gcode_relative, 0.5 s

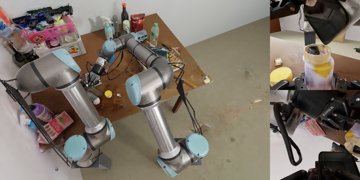R 354 300 181, -83 47 -29, -15 -71 -69, 4. L 353 279 43, -55 -75 -37, -81 59 0, 52. Camera -152 8 1055, 49 -1 -87, -2 -100 0

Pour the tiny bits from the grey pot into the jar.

T1 G91 G1 X4.8 Y-0.1 Z-1.0 A0.3 B3.8 C0.4 S0.1
T2 G91 G1 X0.0 Y0.0 Z0.0 A0.0 B0.0 C0.0 S12.9
